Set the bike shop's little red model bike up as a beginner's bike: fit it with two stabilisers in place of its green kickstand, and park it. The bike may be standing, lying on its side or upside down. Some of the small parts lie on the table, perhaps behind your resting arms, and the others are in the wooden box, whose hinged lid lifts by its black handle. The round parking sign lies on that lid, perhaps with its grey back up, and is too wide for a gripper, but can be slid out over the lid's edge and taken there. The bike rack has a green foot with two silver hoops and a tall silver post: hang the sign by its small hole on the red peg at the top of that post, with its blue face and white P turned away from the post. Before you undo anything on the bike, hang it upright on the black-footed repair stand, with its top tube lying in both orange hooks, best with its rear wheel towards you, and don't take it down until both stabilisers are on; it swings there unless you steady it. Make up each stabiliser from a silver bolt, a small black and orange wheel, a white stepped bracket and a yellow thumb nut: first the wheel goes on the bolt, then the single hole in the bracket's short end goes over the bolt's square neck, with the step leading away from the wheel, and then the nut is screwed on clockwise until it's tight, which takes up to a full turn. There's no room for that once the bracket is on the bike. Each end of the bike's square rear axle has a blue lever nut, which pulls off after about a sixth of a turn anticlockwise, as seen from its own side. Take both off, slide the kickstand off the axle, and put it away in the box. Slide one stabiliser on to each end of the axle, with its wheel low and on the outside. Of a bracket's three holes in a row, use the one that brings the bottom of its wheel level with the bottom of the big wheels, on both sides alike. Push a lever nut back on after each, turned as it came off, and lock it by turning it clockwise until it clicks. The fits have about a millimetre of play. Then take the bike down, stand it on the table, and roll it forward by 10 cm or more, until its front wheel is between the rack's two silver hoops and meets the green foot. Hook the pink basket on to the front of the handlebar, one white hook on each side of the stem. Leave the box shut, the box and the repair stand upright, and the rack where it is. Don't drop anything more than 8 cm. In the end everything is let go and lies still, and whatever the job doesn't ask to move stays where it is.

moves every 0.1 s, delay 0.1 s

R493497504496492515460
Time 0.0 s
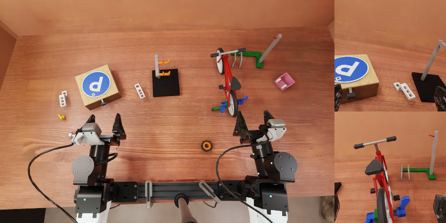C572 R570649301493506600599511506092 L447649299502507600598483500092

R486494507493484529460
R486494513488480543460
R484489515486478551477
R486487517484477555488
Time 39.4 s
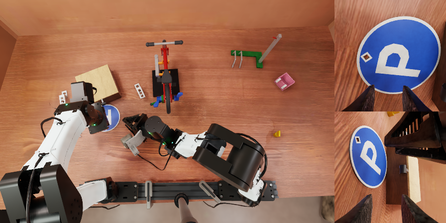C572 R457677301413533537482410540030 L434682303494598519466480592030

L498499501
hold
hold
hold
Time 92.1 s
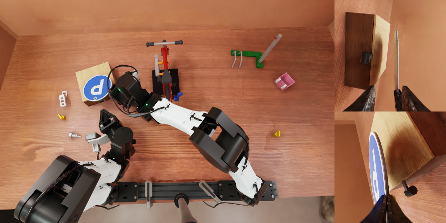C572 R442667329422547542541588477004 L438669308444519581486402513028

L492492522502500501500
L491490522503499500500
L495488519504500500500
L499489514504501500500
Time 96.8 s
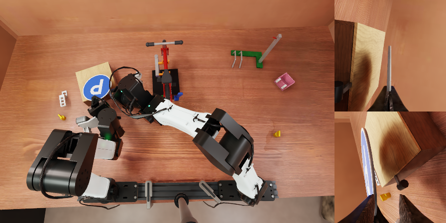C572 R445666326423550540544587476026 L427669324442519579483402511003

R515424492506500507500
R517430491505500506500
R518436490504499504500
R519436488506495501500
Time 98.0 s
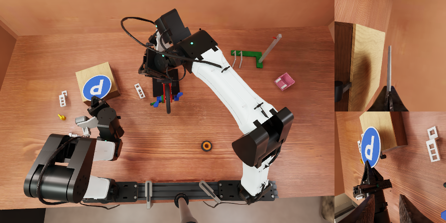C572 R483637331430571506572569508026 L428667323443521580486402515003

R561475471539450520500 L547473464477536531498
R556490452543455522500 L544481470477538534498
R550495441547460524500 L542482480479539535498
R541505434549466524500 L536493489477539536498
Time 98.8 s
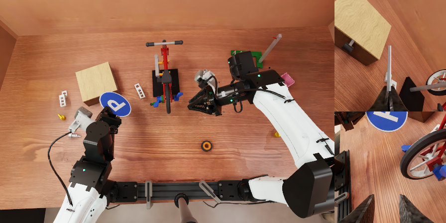C572 R519647303414550494520546586026 L447655307485544589563435543003

R516525443531487515500 L532502495478544533498
R509516460522491512500 L532502490479548530498
R506510473516494509500 L532499486481550526498
R502501486511496507500 L533494481485554521498
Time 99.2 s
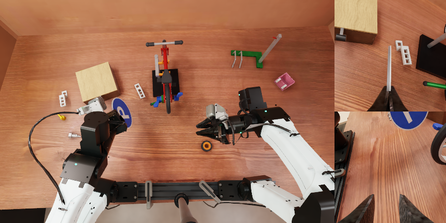C572 R525657286409541496506523597026 L455655303504568574595473519003

R500498490507497506500 L535490478488556517498
R499496493505498505500 L537485475492558512498
R500496493503499505500 L539481473494560508498
R500497493502499504500 L542480473497561504498
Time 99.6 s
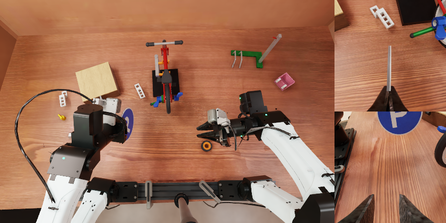C572 R525657286409540496504519598026 L462653295523580556597487477003

R500497494502499504500 L546480474499562501498
R499497495502500503500 L549483478500561497498
R499498497 L552485482501560494498
R500498498 L560494489502559492498
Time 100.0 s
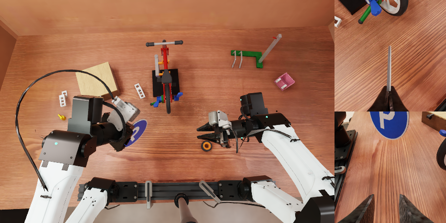C572 R525657284407538497503516599026 L473648288545584530570488430003

L566502495503557490498
L566511494502551490498
L562516493501544490498
L547512493500532491498
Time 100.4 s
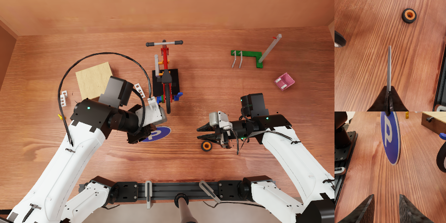C572 R525656284407537497503515599026 L491651287557582500522485404003

L534510495499522492498
L521505496499513494498
L514500495498508495498
L510497496498505495497
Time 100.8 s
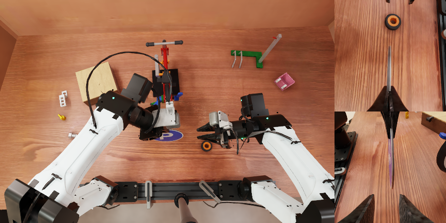C572 R525656284407537497503516599026 L500656287558581489501485401003

L509497496498504495497
L509498496497504496498
L509498496497503496498
L507499497497503497497
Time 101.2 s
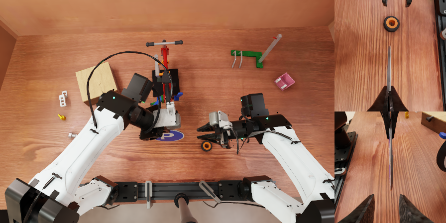C572 R525656284407537497503516599026 L501655287559579487499485401003

L505499497498502498497
L503499498
hold
hold
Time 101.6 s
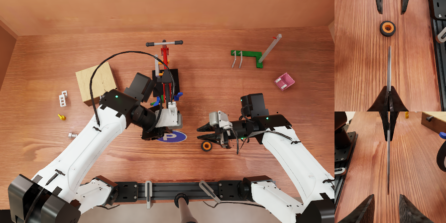C572 R525656284407537497503516599026 L502655286561578485497484401003

hold
hold
R491506499496501499500
R483510497491503498500
R475512495491502498500
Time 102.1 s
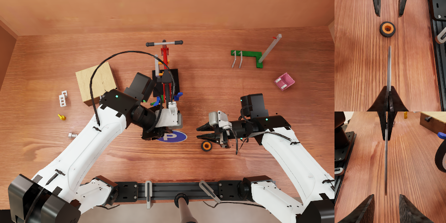C572 R523658285407537498503514599026 L503655286561578485496484401003

R471513495492503499500
R475513496492503498500
R480514495490503497500
R485509499494502499500
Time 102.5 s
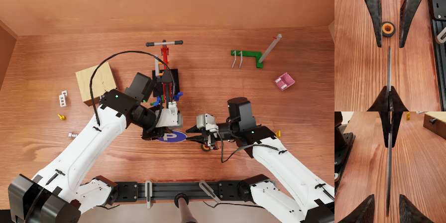C572 R515661283407536497503515599026 L503655286561578485496484401003

R487504502499501500500
R492504501
R495504500
R497505500
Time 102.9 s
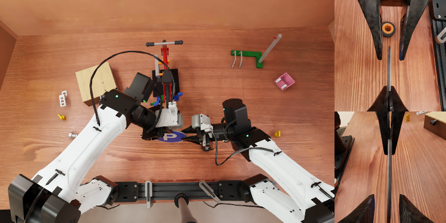C572 R512661283406535498504516599026 L503655286561578485496484401003

R497504500
R497504500
R498503500
R499502500
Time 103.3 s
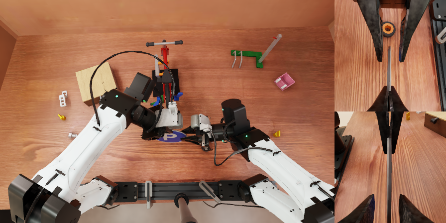C572 R511662283407536498504517599026 L503655286561578485496484401003

hold
R499501500500500500474
R499501500500500500474
R500500500500500500493
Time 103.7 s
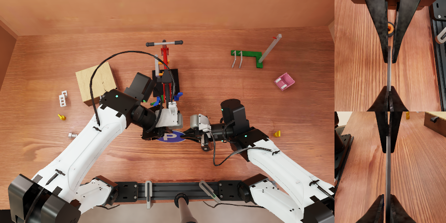C572 R511662284407536498504516599006 L503655286561578485496484401003

hold
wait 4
L499500501500499500521
L499501501500499500521
L499501500500499500514
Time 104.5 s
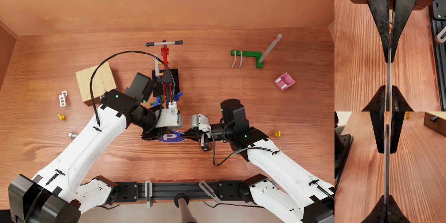C572 R511662284407536498504516599003 L502655286561578485496484401022

hold
hold
hold
L490492502
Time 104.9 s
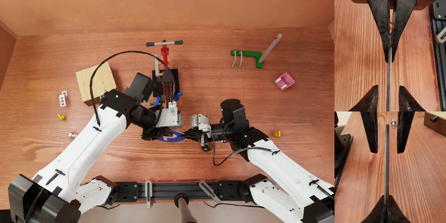C572 R511662284407536498504516599003 L502655286561578485497483401023

L480483505
R518490504503506502498 L477474508501500500500
R536480508505512503498 L479468513503500498500
R557463519510521503498 L503473526510501500500
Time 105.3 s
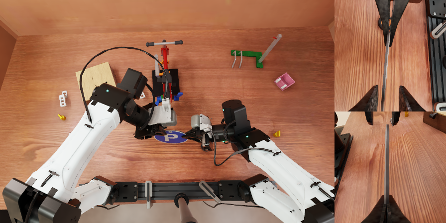C572 R516661284407538504512520597003 L496648287559579484500479402023

R566451528514526503498 L525480540516501502500
R570454542515530500498 L543486549519501503500
R570458555515532496498 L551489548518500503500
R568469563509534496498 L552491550519500502500
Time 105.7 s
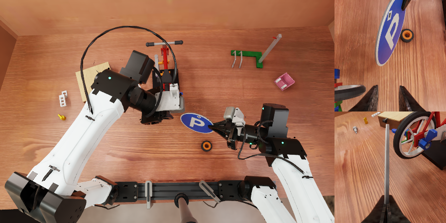C572 R540652295416537539547515587003 L508641301560580499496501400023

R567477568503537496498 L552492551520500501500
R567483573499539497498 L551494553522502500500
R568486574498541498498 L550495555524504499500
R565487575498541498498 L548498557526505497500
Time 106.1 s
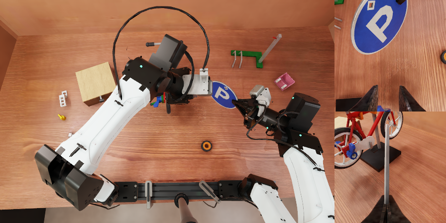C572 R559648317438538568576506565003 L526638319563576517494527404023

R564487575499541498498 L546499558528506495500
R566486575500542498498 L544502558528507495500
R568486575501542497498 L544503559529508494500
R564490576503541498498 L544504559529509494500
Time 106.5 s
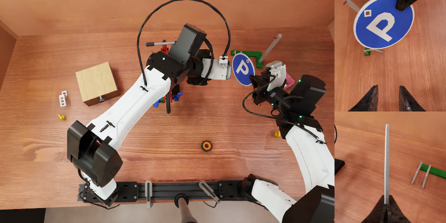C572 R577649340469541586595504532003 L543636340572560536493557418023

R561494577505540497498 L544505558528509494500
R549509570506533498498 L540505551525508494500
R540520564508528499498 L537505544523507495500
R537521541505521500498 L527501531517506496500
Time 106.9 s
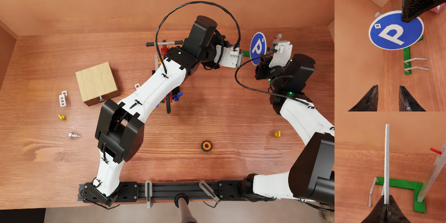C572 R590655362497538593600500503003 L556637359579541546495579439023

R538517523503516500498 L521496522514505497500
R531497513505510499498 L513494510509504498500
R524485512507505499498 L508495504506503498500
R518481511507503499498 L505499501503503499500
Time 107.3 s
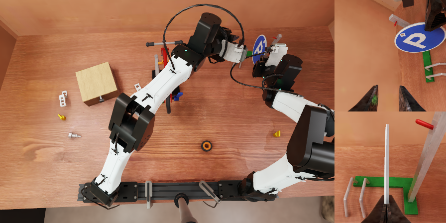C572 R596665365505541591600501494003 L560636365581534548496585447023

R513481511507503499498 L505502500502503500500
R510482511506502499498 L504503500
R510483511505502499498 L504503500
R510483511505502499498 L503505500
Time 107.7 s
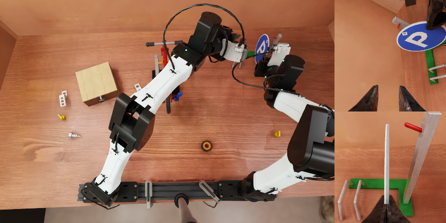C572 R597664366506539592600501493003 L561635365582533547496586449023

R508486508505502499498 L502504500
R506492504503502499498
R503498501 L501498500
R502500501 L501497500
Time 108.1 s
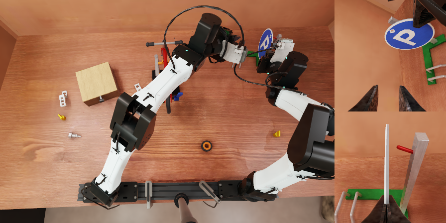C572 R599660368507535593600500492003 L561637365582533546494586449023

hold
hold
hold
hold
hold
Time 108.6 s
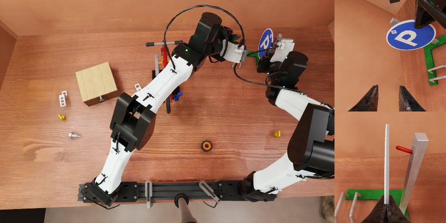C572 R599660369508535593600500492003 L561636365582533546494586449023

hold
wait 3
R501502500
R502504500501499501498
R503504500
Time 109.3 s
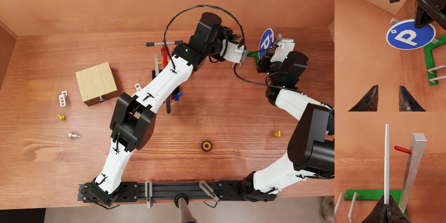C572 R599660369508535593600500491003 L561636365582533546494586449023

R503505500501500501498
R502504499
R502505498
R502505498
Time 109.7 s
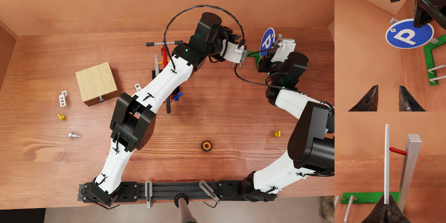C572 R600660369509533594600500490003 L561636365582533546494586449023

R503506497
R503506497
R503506497
R503506497
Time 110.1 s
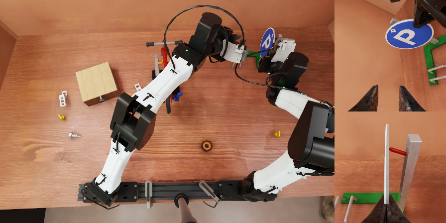C572 R600660369508532594600500491003 L562636365582533546494586449023

R503505497
R503505497
R502505497
R501505497
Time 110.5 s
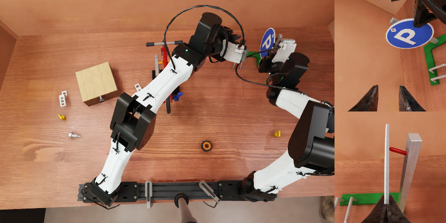C572 R601661369508532594600501491003 L562636365582533546494586449023

R500504498
R499504498
R500504498
R500504498
R499504498
R499504498
R500504498
R500504498
R500503498
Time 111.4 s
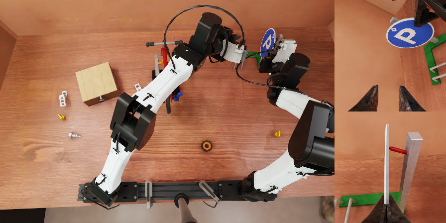C572 R601661369508533594600501491003 L562636365582533546494586449023

R500502499
hold
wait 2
R498489499502495498498
R497478498504489497498
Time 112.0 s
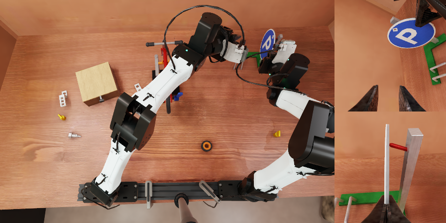C572 R601661369508533594600501491003 L562636365582533546494586449023

R500488498502491498498
R501497499500494498498
R496497502501494498498
R496497502501495498498
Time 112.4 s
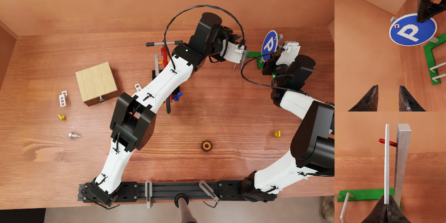C572 R604662367504534594600502495003 L562636365582533546494586449023

R496497502501495498498
R497498502500496498498
R497498502500497498498
R497498503500497498498
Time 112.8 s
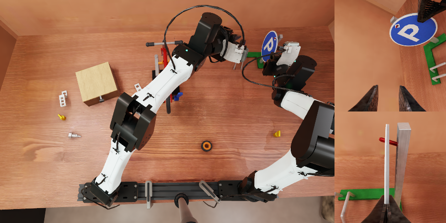C572 R604662367503534594600502496003 L562636365582533546494586449023

R497498503500497498498
R497498503500497498498
R497498503500497498498
R497498503500497498498
R497498503500497498498
R497497503501497499498
R497497503
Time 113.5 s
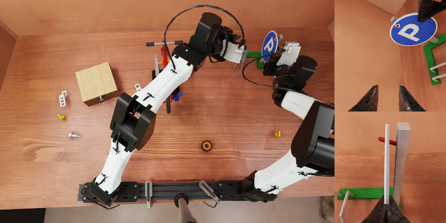C572 R604662367503534594600501497003 L562636365582533546494586449023

R497497503
R497497502
R497497502
R497497501
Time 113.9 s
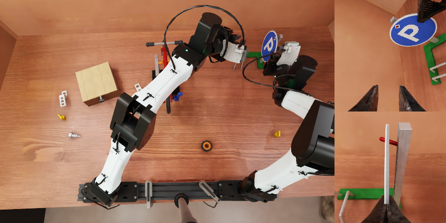C572 R604662367502534594600501498003 L562636365582533546494586449023

R498497501
R499498501
R500498501
R500498500
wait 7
R502499500
R504499500
R505501500
R505502500
R505502500
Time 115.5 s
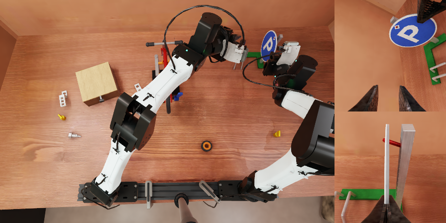C572 R603662368500533594600501499003 L562636365582533546494586449023

R505501500
R504501500
R504501500
R504501500
R503501501
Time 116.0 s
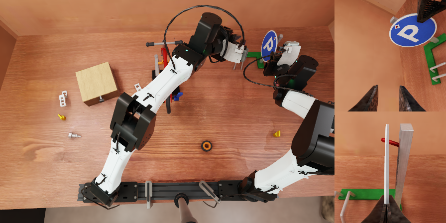C572 R604662368500533594600501499003 L562636365582533546494586449023

R502501501
hold
hold
hold
R500499500500500499514 L477491495492488497517
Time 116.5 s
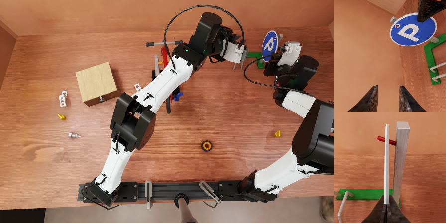C572 R605663368501533594600501499003 L562636365582533546494586449023

R500499500500500499512 L454482490485477493517
R500500500500500500509 L428475481477467491508
L415456477477462488500
R498497488 L407448476478459486500
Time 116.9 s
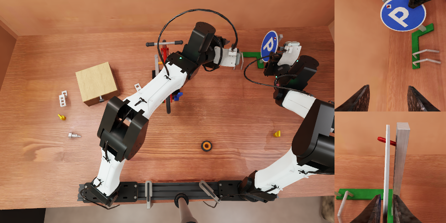C572 R605663368501533594600501499014 L550639359572542555507575434039

R496494476499499501500 L402456478477458487500
R498493472 L402469479475457488500
R499489472500500500500 L405477478474458488500
R497492480 L407473479477458486500
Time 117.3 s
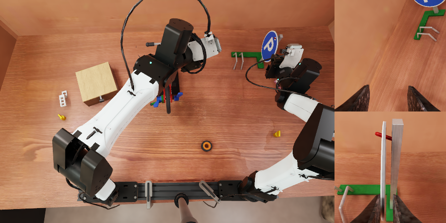C572 R606661364501533594600501498014 L522626350551553568541554427039

R495498485 L408467479479458485500
R494502488 L410479479479457486500
R494502489 L413489480480457487500
R494502489 L418515479479459489500
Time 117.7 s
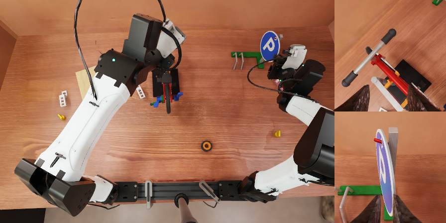C572 R606659362502532595600500498014 L490625341523573564578526442039

R494502489 L422537478477461491500
R496501492 L428555477474463492500
R497499496 L432568475470465493500
R499500498 L436566476471465493500
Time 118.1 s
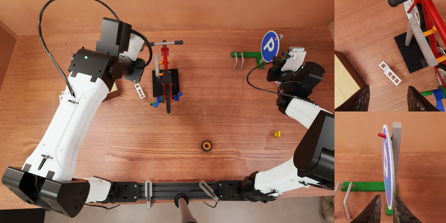C572 R605660360501533594600501499014 L466638335505588548596508474039

R499501498 L437567476471465493500
L437565474472466493500
L438561473472466493500
L445551478477470493500
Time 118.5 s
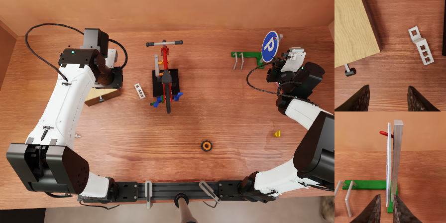C572 R605660359501534594600501499014 L447656330497597523600502506039

L452541484481474493500
L465527490487481495500
L474518495492487496500
L486506499497493497500
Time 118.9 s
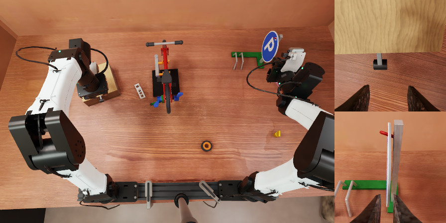C572 R605660359501534594600501499014 L431672326498600500594502533039

L493499499499496497500
L497496499500498498500
L498496498
L498497497
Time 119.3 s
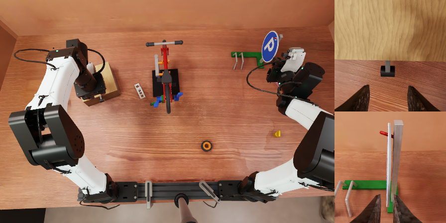C572 R605660359501534594600501499014 L429673326498600500594502535039

L498497497
L498497498
L499497499
L500498500
